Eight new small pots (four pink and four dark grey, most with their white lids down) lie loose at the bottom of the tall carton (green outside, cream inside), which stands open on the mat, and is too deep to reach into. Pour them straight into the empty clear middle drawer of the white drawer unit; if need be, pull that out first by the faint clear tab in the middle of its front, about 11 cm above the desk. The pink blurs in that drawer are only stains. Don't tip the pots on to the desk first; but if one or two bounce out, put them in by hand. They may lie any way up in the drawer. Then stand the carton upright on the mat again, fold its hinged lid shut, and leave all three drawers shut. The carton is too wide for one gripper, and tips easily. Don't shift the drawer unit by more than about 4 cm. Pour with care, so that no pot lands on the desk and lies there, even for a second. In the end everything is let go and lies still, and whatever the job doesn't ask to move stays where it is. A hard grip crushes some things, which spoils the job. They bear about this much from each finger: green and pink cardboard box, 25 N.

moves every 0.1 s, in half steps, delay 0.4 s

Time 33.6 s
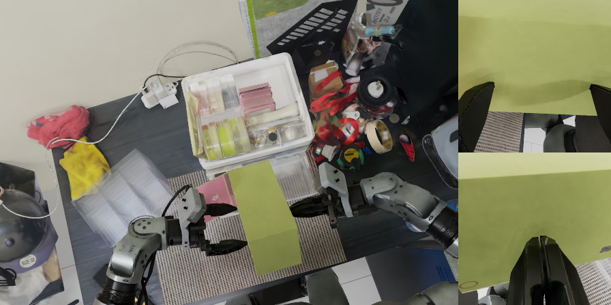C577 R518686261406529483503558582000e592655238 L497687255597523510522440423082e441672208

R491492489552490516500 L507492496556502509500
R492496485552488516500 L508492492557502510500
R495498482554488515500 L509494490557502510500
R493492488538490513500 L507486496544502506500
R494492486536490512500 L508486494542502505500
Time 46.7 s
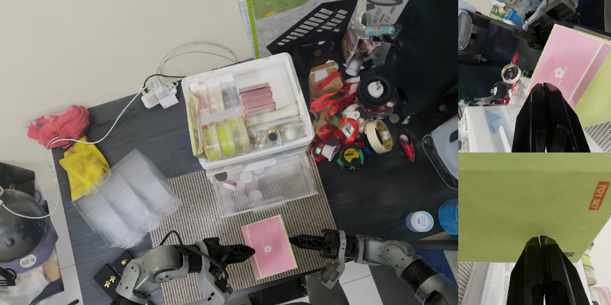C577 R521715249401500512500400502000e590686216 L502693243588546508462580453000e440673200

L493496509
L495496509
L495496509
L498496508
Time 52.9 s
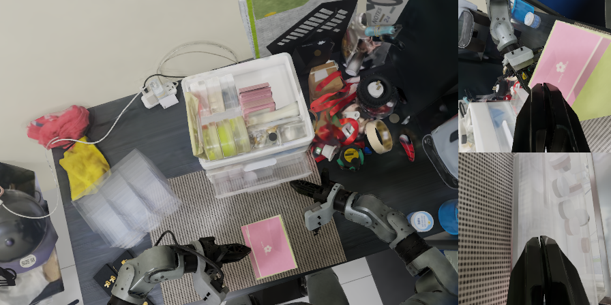C577 R524722281419544539488423563000e587686227 L500692244588547509462580454000e440672200

R497500512500502500500
R494500523500504500500
R493502531498508499500
R494508529498508499500
R494508529498508499500
R494510529497506497500
R494508529497504497500
R494508529
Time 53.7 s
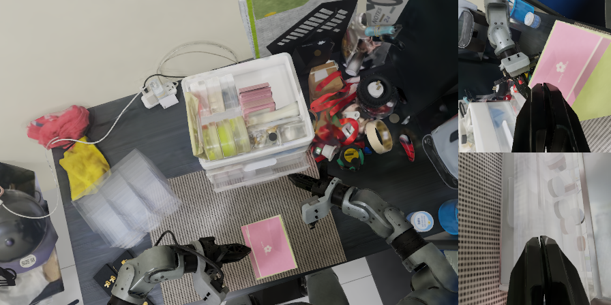C577 R523721285420543541490423562000e585687229 L500692244588547509462580454000e440672200

R494508529
R497510520
R500510516
R498508516
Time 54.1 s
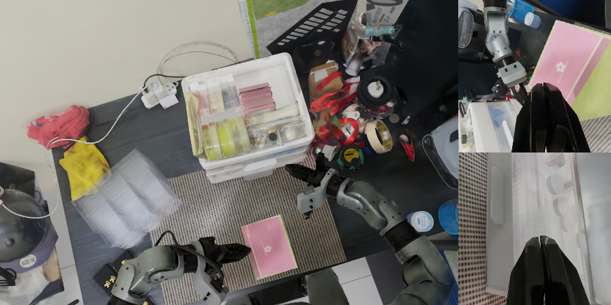C577 R522721290422544544492423563000e582688232 L500692244588547509462580454000e440672200

R497506512
R496504505
R507492483
R518480466
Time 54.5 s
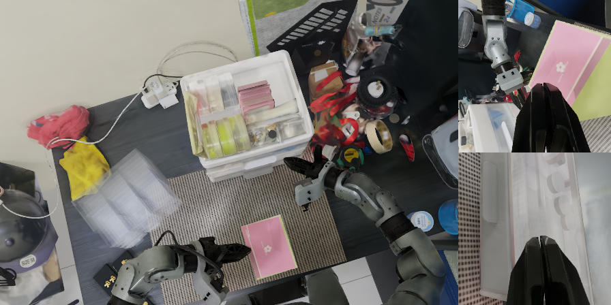C577 R521722295422544544492423563000e580688236 L500692244588547509462580454000e440672200

R533456457
R540438461
R525452476
R506472487
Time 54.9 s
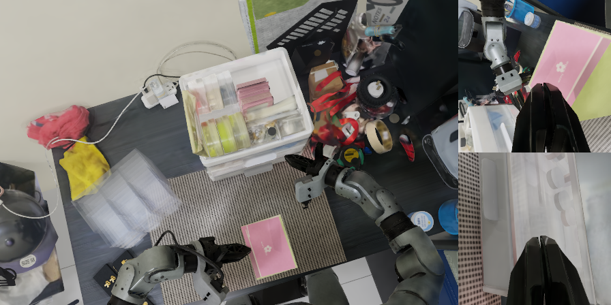C577 R523721295423545545493423564000e580687236 L500692244588547509462580454000e440672200

R495494495
R501504496
R502506494
R504506495
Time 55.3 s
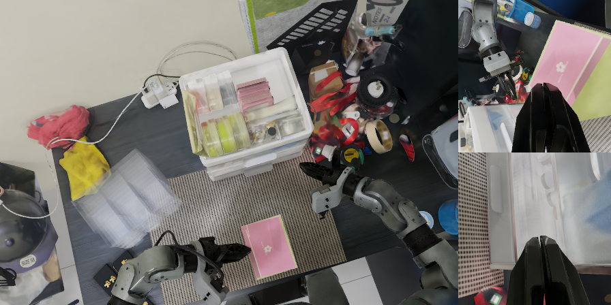C577 R529714290423545545492423564000e588683230 L500692244588547509462580454000e440672200

R503506497
hold
hold
hold
